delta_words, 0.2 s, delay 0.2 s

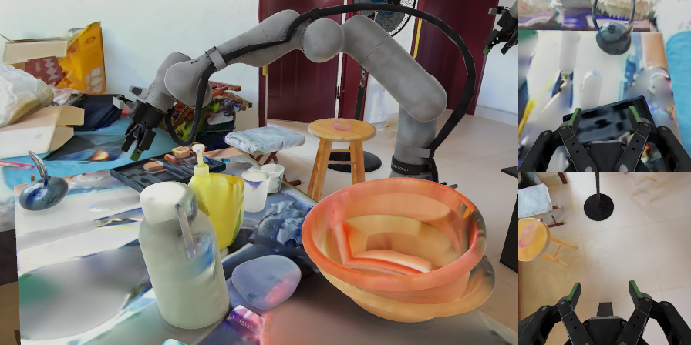R 957 208 1756, -18 88 45, 94 1 34, 91. L -394 442 1175, -49 81 -32, -54 0 84, 91. Camera 564, 0 39 92, 100 0 0

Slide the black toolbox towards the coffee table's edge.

L left 16 down 28 near 14 tipaway 0 open 1
